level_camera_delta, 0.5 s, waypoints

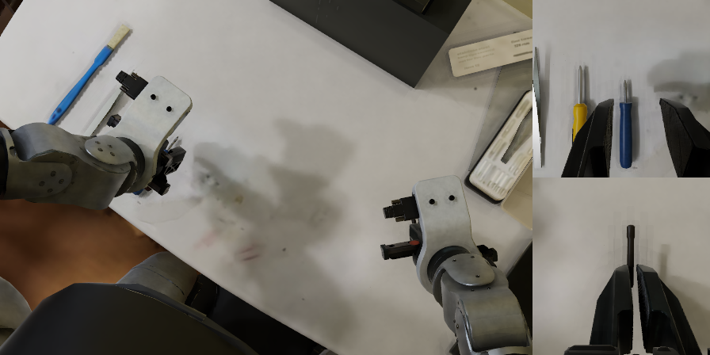R 173 806 90, -10 88 47, 98 1 19, 4. L -111 788 187, 27 89 37, 80 0 -60, 32. Camera 845, 0 98 18, 100 0 0

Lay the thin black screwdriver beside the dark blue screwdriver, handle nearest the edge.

R444494471501439501496 L500500500500500500501
